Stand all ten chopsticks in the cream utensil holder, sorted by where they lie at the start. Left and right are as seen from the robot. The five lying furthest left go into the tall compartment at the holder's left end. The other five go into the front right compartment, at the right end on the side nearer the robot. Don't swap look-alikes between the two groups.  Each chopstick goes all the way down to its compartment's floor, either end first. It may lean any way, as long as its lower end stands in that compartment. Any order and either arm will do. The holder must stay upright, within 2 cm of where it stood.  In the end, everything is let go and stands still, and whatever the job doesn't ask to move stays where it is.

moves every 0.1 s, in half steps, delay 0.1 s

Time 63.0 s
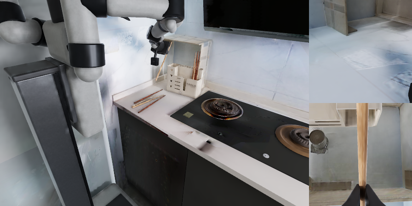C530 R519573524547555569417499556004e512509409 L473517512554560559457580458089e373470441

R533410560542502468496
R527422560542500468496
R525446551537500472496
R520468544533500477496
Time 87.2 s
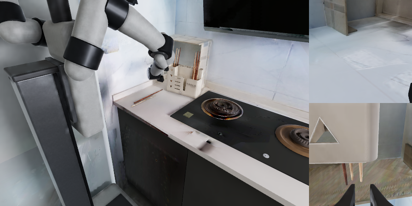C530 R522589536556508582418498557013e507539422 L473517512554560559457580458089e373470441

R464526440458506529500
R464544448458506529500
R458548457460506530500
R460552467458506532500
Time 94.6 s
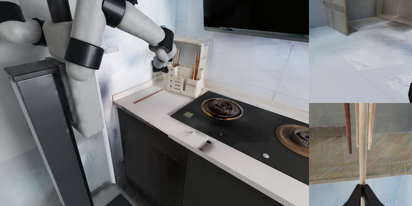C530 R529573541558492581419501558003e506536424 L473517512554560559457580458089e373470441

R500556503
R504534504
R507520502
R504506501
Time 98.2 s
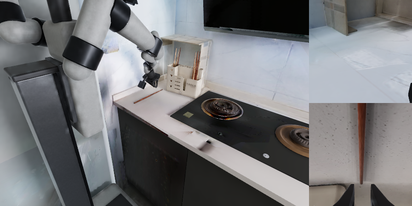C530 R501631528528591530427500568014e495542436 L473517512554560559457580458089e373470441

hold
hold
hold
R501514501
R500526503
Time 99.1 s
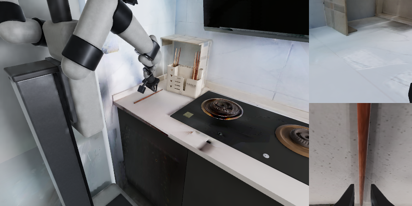C530 R500638527529591530427501568014e493546437 L473517512554560559457580458089e373470441

R497514497
R497510497
R497506500
R497504500
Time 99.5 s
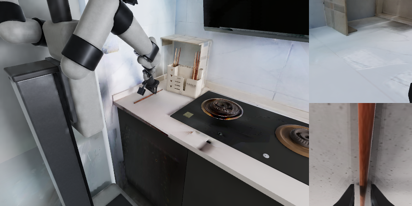C530 R500640527529591530427501568014e492547437 L473517512554560559457580458089e373470441

R499502499499500501486
R497502500499500501486
hold
hold
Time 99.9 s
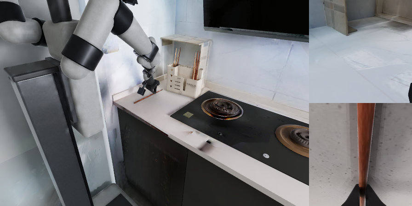C530 R500640527529591530427501568005e492547437 L473517512554560559457580458089e373470441

R497502497
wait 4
R501490501
R506478506
R506448509503500497496
R508422509507500493496
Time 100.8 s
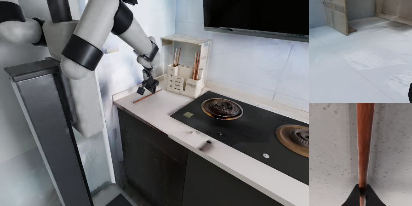C530 R499639527527592529426500567005e493546437 L473517512554560559457580458089e373470441

R520396509523500481496
R532382505534500469496
R538376502536500468496
R544370508534500469496
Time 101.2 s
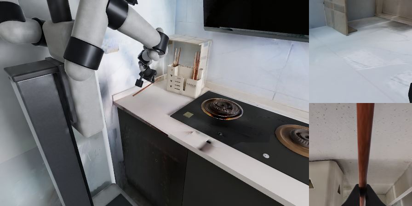C530 R498619529536582545424498565005e502537429 L473517512554560559457580458089e373470441

R545366512536500468496
R542366512536500468496
R545370512536500468496
R548370515539498468496
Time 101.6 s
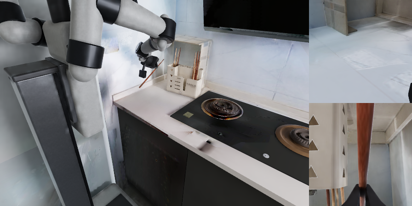C530 R505593531550559563423498563005e508526423 L473517512554560559457580458089e373470441

R552374516540498467496
R552378516540498467496
R552386516540498467496
R551392518543496467496
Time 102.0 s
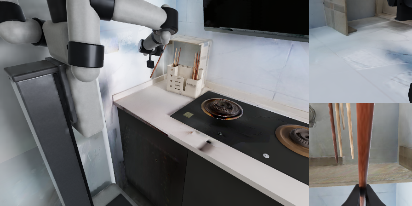C530 R514569535559527576421499561005e509519419 L473517512554560559457580458089e373470441

R553406518543496467496
R552418516540496467496
R541438516537496470496
R524460516533494474496
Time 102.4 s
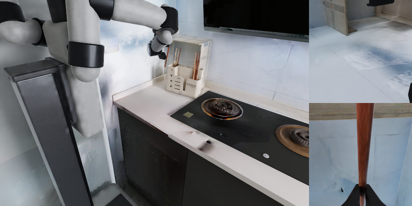C530 R526550538559488580420501560005e509520419 L473517512554560559457580458089e373470441

R511480512526494481496
R508490509520496486496
R496504507511496495496
R487516504
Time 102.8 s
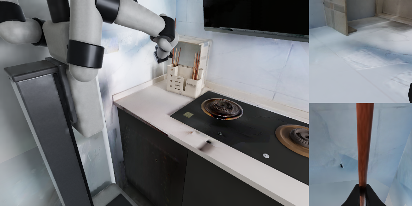C530 R531547540554468578419504558005e507527424 L473517512554560559457580458089e373470441

R484532501e483516519
R486548503e477524525
R490564501
R489570500
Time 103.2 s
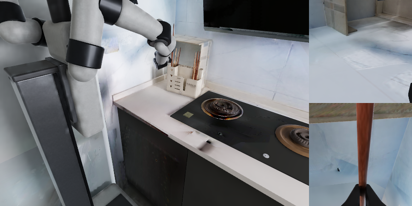C530 R529555541553467578418504557005e504532427 L473517512554560559457580458089e373470441

R486578497
R485580495
R485576495
R483576497e449556527
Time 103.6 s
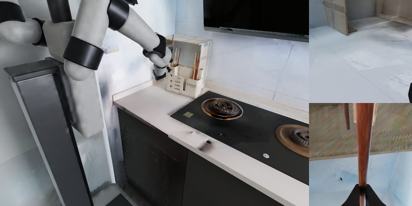C530 R528571540554468578418503558005e499543430 L473517512554560559457580458089e373470441

R490564498e443548527
R491548503
R499530501
R507520496
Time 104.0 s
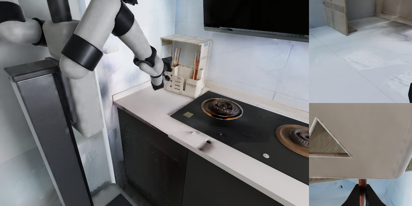C530 R528584540553468578418503557005e490553434 L473517512554560559457580458089e373470441

R504506496
R499494499
R493490501
R497490500
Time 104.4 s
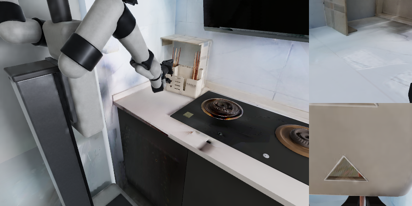C530 R529587539554469578418503557005e487556435 L473517512554560559457580458089e373470441

R496490501
R499488501
R499492501
R499496501
R496498501
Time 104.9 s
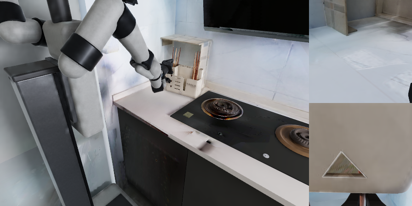C530 R529587539553468578418502557005e487556435 L473517512554560559457580458089e373470441

hold
hold
hold
R501500499500502500514
R501500499500502500512
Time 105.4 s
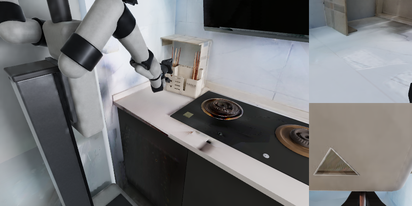C530 R528586539553467578418502557005e487556436 L473517512554560559457580458089e373470441

R501500499500500500510
hold
hold
hold
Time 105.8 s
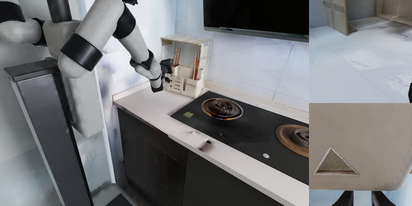C530 R528586539553467578418502557016e488555435 L473517512554560559457580458089e373470441

R485498479
R471496456
R477488422479502512500
R489476399461504523500
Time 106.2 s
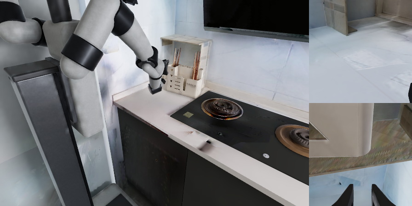C530 R520587534552470580416500555016e494550430 L473517512554560559457580458089e373470441

R492458385450504529540e591308415
R495452374446506530540e568308398
R504444374444506532540e547318379
R508438384447502532540e522336367
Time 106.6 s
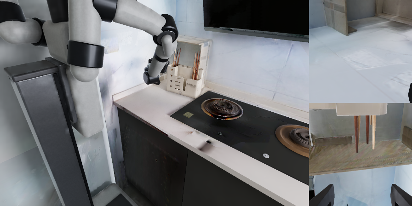C530 R516583515555506583417500556055e509522416 L473517512554560559457580458089e373470441

R519432407456504529528
R523438423457504528512
R517452434457502528500
R514456445458502529500
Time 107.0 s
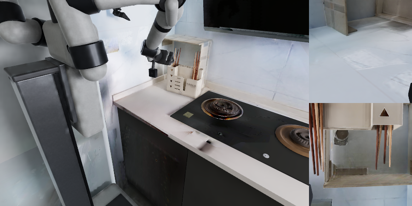C530 R517574496550548572418501557088e509496393 L473517512554560559457580458089e373470441

R511470462464502526500
R507478476468500522500
R509490486477502517500
R503494494486500511500
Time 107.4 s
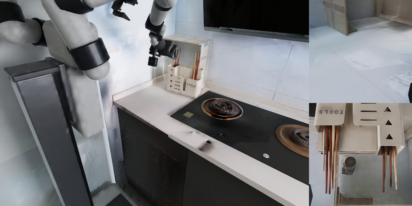C530 R517569489540572556418501557089e505488384 L473517512554560559457580458089e373470441

R500498497491500506500
R503496503
hold
hold
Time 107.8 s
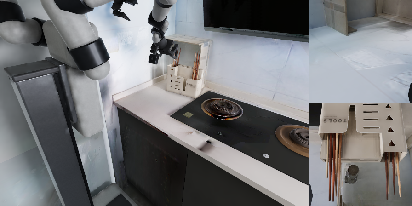C530 R518569488537576552418500558089e505487384 L473517512554560559457580458089e373470441

hold
hold
hold
hold
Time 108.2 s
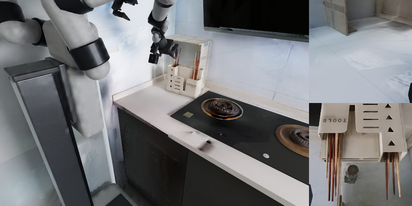C530 R518568488537577552418500558089e505487385 L473517512554560559457580458089e373470441

hold
hold
hold
hold
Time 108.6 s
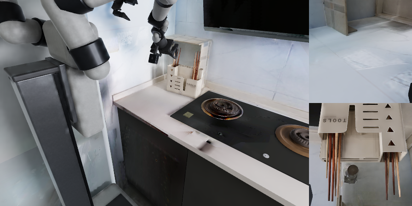C530 R518568488537577552418500558089e505487385 L473517512554560559457580458089e373470441

hold
hold
hold
hold
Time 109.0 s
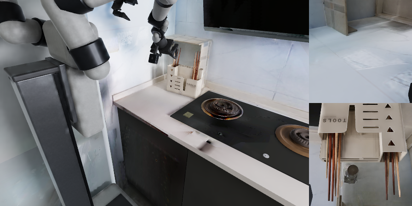C530 R518568488537577552418500558089e505487385 L473517512554560559457580458089e373470441

hold
hold
hold
hold
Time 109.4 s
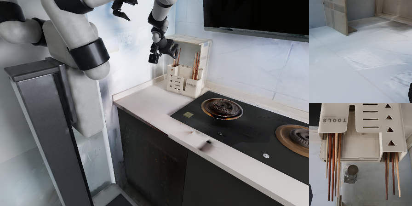C530 R518568488537577552418500558089e505487385 L473517512554560559457580458089e373470441

done
